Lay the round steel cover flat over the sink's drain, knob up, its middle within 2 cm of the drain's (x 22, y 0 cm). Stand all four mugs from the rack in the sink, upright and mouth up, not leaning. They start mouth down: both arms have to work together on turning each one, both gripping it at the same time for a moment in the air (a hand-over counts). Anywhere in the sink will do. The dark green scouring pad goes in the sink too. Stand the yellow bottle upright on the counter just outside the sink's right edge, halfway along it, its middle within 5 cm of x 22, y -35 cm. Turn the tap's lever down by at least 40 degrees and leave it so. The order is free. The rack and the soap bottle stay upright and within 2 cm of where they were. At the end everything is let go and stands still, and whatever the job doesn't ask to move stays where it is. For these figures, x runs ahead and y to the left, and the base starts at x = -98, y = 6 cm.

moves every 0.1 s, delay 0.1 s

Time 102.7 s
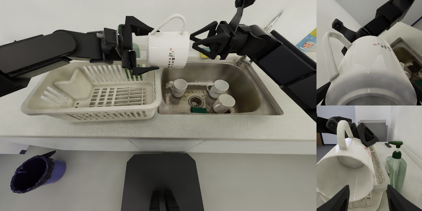C560 R524540332400501500500500600046e621549279 L499542322600503502499571430090e386528282

R500497499 L501494498
L501496500
L501497500
L500498500
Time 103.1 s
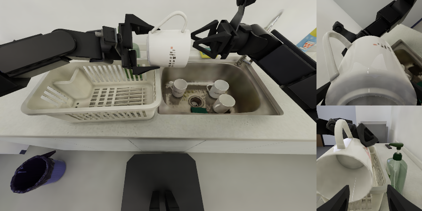C560 R524539332400500499499500600046e621549279 L500541321600502501499572430090e386528282

hold
hold
hold
hold
hold
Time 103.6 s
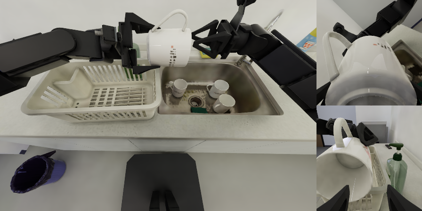C560 R524539332400500499499500600046e621549279 L500540321600501501499572431090e386527282

hold
R491502501500500499500
R484503503500499499500
R481505502501498498500
R484504502
R488505501
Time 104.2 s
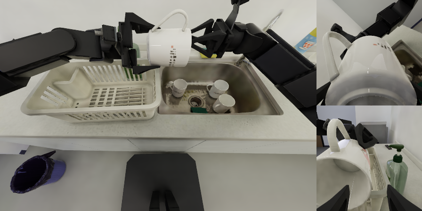C560 R519539332400500499499500600046e619550281 L500540321600501501499572431090e386527282

R490505502
R488505501
R487504500
R489504499
